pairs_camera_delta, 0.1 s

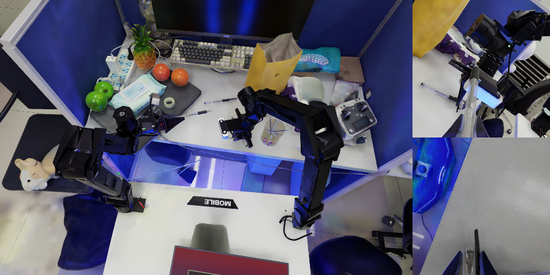R 117 0 976, -33 51 80, -25 -86 44, 13. L -89 -67 849, 97 -21 13, 21 41 -89, 8. Camera 894, 1 -47 -88

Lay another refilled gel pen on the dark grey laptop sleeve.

R: position x=-4 y=+7 z=+7 rotation rx=-1.7 ry=+0.2 rz=+0.5 grip=-13 | L: position x=+0 y=+0 z=-1 rotation rx=+10.3 ry=-2.1 rz=+1.8 grip=-8
